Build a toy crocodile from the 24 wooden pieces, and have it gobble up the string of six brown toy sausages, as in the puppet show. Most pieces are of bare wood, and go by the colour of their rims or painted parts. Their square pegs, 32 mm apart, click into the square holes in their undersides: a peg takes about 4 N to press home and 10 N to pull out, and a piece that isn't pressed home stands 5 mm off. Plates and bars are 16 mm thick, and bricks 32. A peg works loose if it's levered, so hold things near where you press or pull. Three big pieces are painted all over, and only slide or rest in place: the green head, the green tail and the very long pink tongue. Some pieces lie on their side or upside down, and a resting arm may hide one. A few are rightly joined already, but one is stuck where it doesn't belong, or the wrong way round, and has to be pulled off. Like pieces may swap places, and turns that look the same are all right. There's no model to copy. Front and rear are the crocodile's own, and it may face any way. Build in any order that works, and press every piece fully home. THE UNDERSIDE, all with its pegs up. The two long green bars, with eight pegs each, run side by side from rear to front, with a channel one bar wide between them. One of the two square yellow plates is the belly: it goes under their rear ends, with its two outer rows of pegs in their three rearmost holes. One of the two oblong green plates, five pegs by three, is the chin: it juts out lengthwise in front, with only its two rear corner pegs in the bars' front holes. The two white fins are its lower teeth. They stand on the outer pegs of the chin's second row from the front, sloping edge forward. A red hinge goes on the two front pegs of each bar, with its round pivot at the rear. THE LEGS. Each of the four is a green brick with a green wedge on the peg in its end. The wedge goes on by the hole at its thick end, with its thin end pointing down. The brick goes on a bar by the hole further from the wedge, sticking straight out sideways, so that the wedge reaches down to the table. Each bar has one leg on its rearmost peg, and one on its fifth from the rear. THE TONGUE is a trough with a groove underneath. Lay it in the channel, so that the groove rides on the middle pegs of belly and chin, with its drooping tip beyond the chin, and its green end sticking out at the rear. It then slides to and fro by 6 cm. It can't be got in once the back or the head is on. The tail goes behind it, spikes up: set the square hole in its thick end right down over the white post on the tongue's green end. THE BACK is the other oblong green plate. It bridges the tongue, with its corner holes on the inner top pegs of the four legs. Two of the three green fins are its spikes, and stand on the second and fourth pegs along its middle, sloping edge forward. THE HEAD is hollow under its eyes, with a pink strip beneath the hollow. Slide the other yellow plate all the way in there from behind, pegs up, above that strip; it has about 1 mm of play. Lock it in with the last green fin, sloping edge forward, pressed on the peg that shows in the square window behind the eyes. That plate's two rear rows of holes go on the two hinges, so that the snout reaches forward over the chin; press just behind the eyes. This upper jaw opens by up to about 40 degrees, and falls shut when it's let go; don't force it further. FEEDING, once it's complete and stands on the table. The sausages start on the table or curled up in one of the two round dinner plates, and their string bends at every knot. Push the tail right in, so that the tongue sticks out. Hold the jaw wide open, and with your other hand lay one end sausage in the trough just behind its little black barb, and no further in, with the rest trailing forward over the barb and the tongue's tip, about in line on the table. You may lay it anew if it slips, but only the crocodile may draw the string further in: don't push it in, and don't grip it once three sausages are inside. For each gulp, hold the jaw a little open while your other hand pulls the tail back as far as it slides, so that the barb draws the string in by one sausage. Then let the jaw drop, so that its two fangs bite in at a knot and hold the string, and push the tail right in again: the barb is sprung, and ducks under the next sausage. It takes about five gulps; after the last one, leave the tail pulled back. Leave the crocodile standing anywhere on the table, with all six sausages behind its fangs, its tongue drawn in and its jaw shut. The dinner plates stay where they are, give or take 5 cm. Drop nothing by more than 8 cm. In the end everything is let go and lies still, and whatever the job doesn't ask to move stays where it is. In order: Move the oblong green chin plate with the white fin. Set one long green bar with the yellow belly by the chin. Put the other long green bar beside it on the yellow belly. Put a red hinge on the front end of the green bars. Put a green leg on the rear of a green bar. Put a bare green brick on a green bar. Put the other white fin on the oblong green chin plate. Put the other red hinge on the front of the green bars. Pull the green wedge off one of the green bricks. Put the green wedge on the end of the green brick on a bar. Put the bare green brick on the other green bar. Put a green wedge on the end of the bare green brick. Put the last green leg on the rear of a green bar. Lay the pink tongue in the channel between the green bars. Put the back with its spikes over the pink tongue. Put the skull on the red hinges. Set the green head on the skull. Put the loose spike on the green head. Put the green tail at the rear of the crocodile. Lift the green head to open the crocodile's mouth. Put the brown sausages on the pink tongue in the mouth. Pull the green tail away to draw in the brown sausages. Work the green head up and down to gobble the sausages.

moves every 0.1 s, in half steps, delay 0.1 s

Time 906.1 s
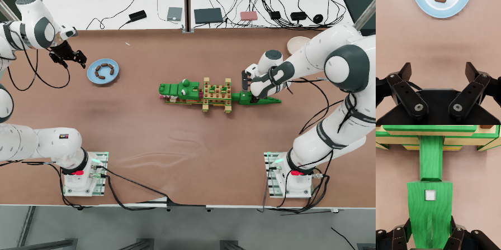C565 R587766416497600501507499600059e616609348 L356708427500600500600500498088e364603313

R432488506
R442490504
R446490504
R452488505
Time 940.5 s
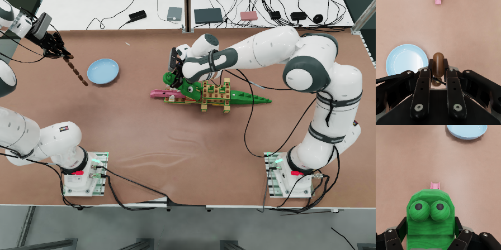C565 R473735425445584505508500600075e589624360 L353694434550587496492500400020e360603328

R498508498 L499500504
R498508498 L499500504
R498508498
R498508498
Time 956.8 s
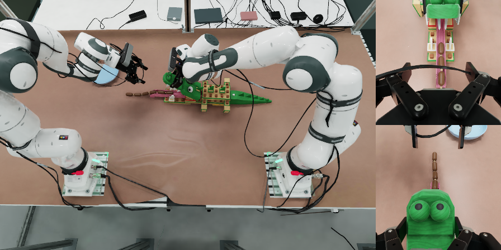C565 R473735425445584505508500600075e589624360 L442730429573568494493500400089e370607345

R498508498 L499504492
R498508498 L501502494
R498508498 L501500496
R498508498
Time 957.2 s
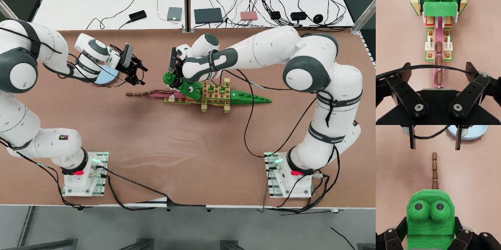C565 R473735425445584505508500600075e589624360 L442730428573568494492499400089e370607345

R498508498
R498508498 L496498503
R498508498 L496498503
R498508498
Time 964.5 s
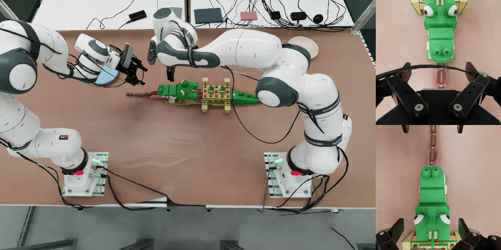C565 R481722425502600500508500600089e574633355 L442730428573569494492500400089e370607344

R604530489499498494500
R602530490499498494500
R600530492501498494500
R598530492
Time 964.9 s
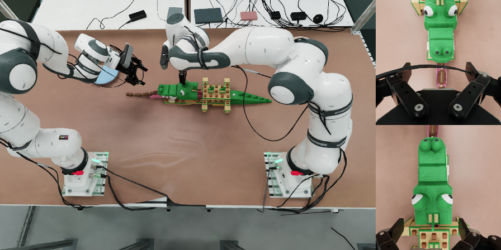C565 R496728423507600499508501600089e581625352 L442730428573569495492500400089e370607344

R596528494501498496500
R596528494501498496500
R594526497501498496500
R592526497501498496500
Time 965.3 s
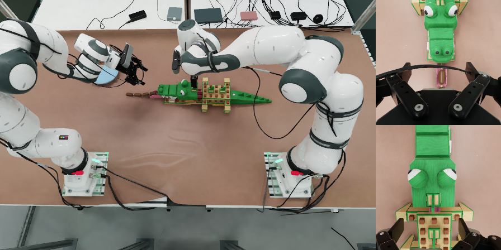C565 R510733422510599499508500600089e587620349 L442730428573569495492500400089e370607344

R592526497499498496500
R593526499499498496500
R591524501501498496500
R591524501501498496500
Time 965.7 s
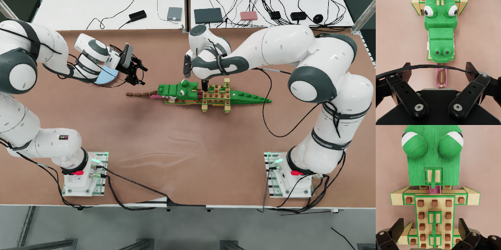C565 R525738420515599498507501600089e592616348 L442730428573569495492500400089e370607344

R589524501501498496500
R589522499501498496500
R589522501
R589522501501498496500
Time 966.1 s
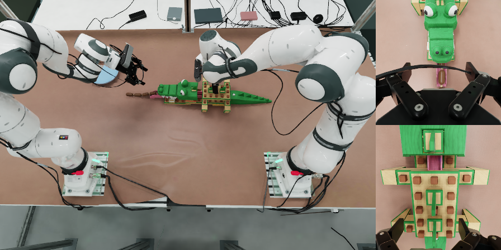C565 R539744419519598498507501600089e596614346 L442730428573569495492500400089e370607344

R589522503
R589522503501498496500
R588522506503498495500
R581520505
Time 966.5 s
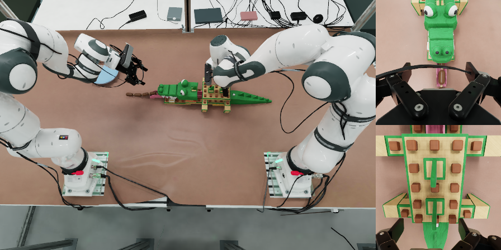C565 R553749418523597497507501600089e600612346 L442730428573569495492500400089e370607344

R558512508
R549506507502500500500
R542502510
R538502513502498500500
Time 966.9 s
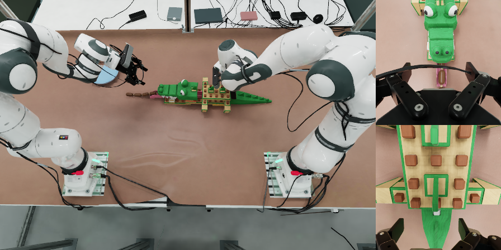C565 R562752416525597497507501600089e602611345 L442730428573569495492500400089e370607344

R533502516
R529500516504498499500
R523498517
R518496516
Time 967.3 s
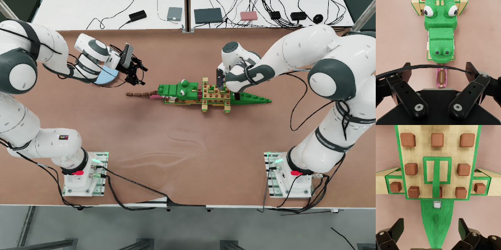C565 R567754416526596497506501600089e603611345 L442730428573569494492500400089e370607344

R518494516
R519494518
R519494518502502502500
R513492518
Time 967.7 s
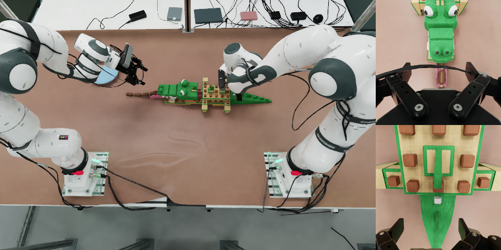C565 R570755416527596497506501600089e604611345 L442730428573569494492500400089e370607344

R507492519
R503490520
R501490518
R501490518
R501490518
R501490518
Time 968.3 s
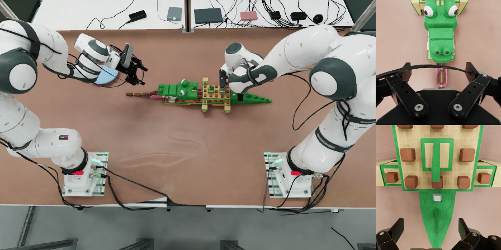C565 R571755416526596497507501600089e604610345 L442730428573569494492500400089e370607344

R500492514
R499496510
R497498507
R497500505
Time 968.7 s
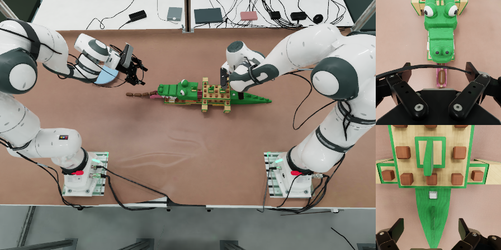C565 R571754418525597498507500600089e605610345 L442730428573569494492500400089e370607344

R496502503
hold
hold
hold
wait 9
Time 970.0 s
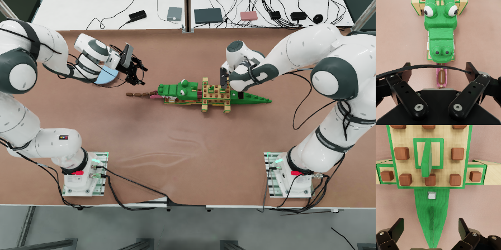C565 R571754418526597498507500600089e605610345 L442730428573569494492500400089e370607344

hold
hold
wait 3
L510514497500500516500
L519530493503500532500
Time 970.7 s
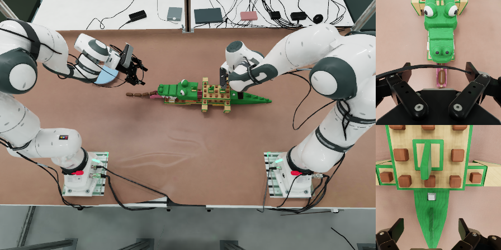C565 R571754418526597498506500600089e604611345 L442730428572569495492500400089e370607344

L529542490503498546500
L538548486504498554500
L539544488503498552500
L531540494504498546500
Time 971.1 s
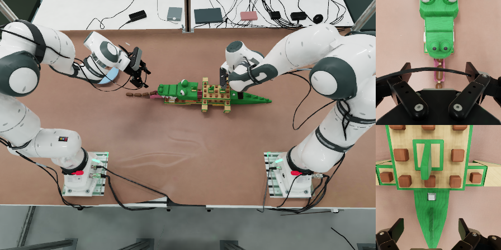C565 R571754418526597498506500600089e604611345 L446737425554584495493499400089e373608344

L524534501505498538500
L513524506506498525500
L509520509505498521500
L507516507505498521500
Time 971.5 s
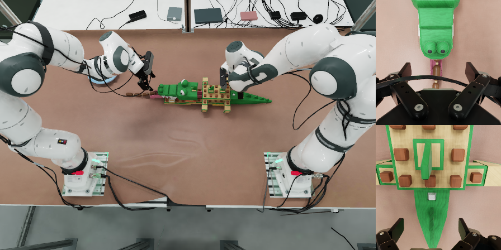C565 R571754418526597498506500600089e604611345 L449741424541591496493498400089e376609346

L509514507505498521500
L513514506505498521500
L513514506507498519500
L513514508507498519500
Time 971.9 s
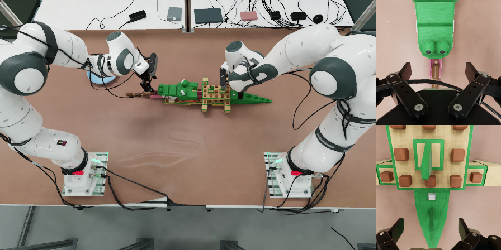C565 R571754418526597498506500600089e604611345 L450743423531595496494498400089e377610348

L509510509506498513500
L508504511505498509500
L504500512505500505500
L499498510505500505500
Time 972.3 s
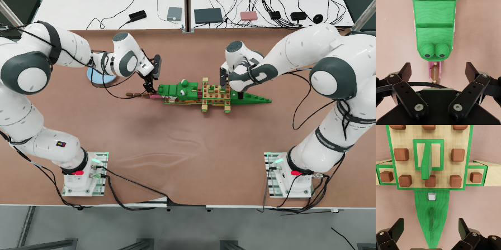C565 R571754418526597498506500600089e604611345 L452745423528596496494498400089e378610349

L499498508505500505500
L499498508505500505500
L503496506
L503496504
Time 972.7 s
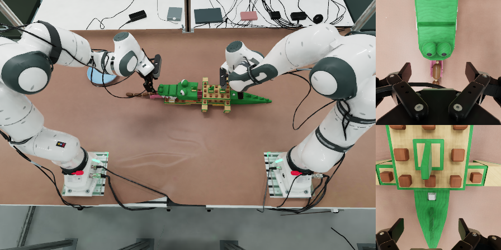C565 R571754418526597498506500600089e604611345 L451745424526597497494499400089e378610350

hold
hold
hold
hold
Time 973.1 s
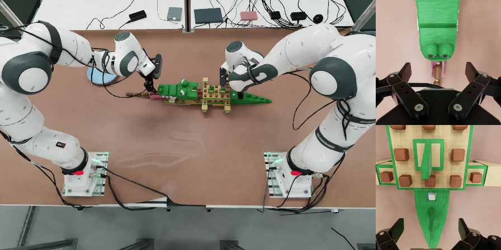C565 R571754418526597498506500600089e604611346 L452744425525597498494499400089e379611350

R504520499 L506522499
R508542501 L514544498501500504500
R512562502 L520564497
R516580502 L523578495
R517582504 L532568497
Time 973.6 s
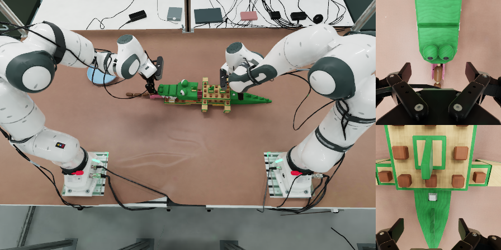C565 R572758417526596497506501600089e603612347 L453751424523597499494500400089e381613353

R515574506 L540552500
R511554507 L533528505
R505534509 L535510505
R503522510 L533500505
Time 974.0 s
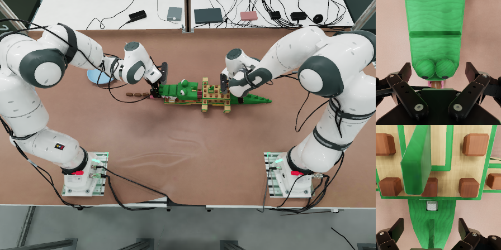C565 R574765417527596497506502600089e599614350 L458757423523597498494500400088e384616359

R501516510 L533498503
R501514510 L524498501
R501514510 L520502499
R505514507 L516504500
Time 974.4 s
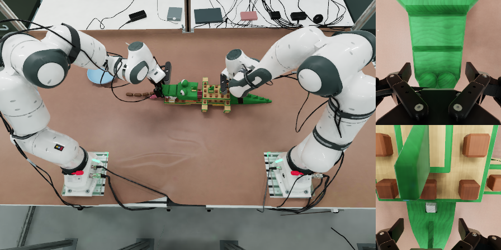C565 R573765418526596498506501600089e599614351 L462757424524597499494501400088e385617359

R507514503 L518504499
R504510501 L520504501
R502506500 L522502499
L516502500
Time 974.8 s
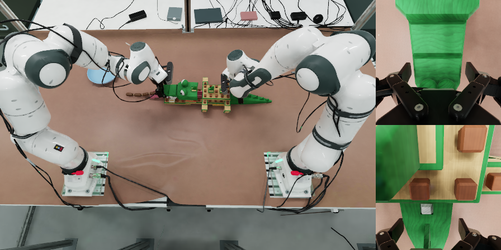C565 R574768418526597498507501600089e599615352 L465757424524597499494501400088e386618360

R498496498500498500460 L510502501
R498496498500498500460 L504502499
R498496498500498500460
R498496498500498500460
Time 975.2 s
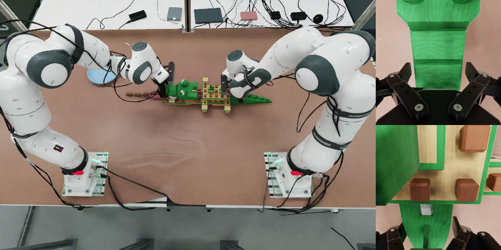C565 R574768418526597498506500600059e598615352 L466757424524597500494501400088e387618360

R498496498500500500460
R498496498500500500460
R498496498500500500460
R498496498
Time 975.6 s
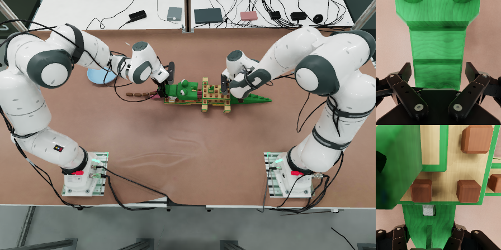C565 R574768418526597498506500600059e598615352 L466757424524597499494500400088e387618360

R498496498
R498496498
R500496498
R500496498
R500496498
R500496500 L500500500500500500460
